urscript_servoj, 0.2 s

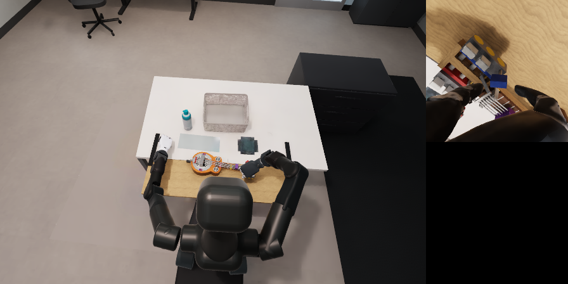R joints -97 -41 133 22 -69 -18 -63, 421 -158 95, 21 2 -98, -65 75 -12, 36, tips -16 91 168, -16 150 178, -33 104 137, -39 104 115, -53 104 115. L joints -45 32 -21 49 86 -6 1, 619 394 31, 25 16 -96, 91 -38 17, 28, tips 42 107 148, 41 162 146, 50 116 106, 63 116 91, 86 113 82. Camera -88 29 1286, 52 3 -86, 8 -100 2
servoj([-1.7008, -0.7111, 2.3278, 0.3761, -1.1976, -0.3191, -1.1051]) # right
rq_move(116) # right
set_thumb([-0.016, 0.091, 0.168]) # right
set_index([-0.016, 0.150, 0.178]) # right
set_middle([-0.033, 0.104, 0.137]) # right
set_ring([-0.039, 0.104, 0.115]) # right
set_little([-0.053, 0.104, 0.115]) # right
servoj([-0.7923, 0.5652, -0.3741, 0.8521, 1.4943, -0.1096, 0.0193]) # left
rq_move(135) # left
set_thumb([0.042, 0.107, 0.148]) # left
set_index([0.041, 0.162, 0.146]) # left
set_middle([0.050, 0.116, 0.106]) # left
set_ring([0.063, 0.116, 0.091]) # left
set_little([0.086, 0.113, 0.082]) # left

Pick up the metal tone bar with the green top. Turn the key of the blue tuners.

servoj([-1.6863, -0.7005, 2.3288, 0.3921, -1.2036, -0.3161, -1.1131]) # right
rq_move(92) # right
set_thumb([-0.016, 0.092, 0.168]) # right
set_index([-0.016, 0.149, 0.178]) # right
servoj([-0.7960, 0.5595, -0.3783, 0.8923, 1.5011, -0.1077, 0.0682]) # left
rq_move(142) # left
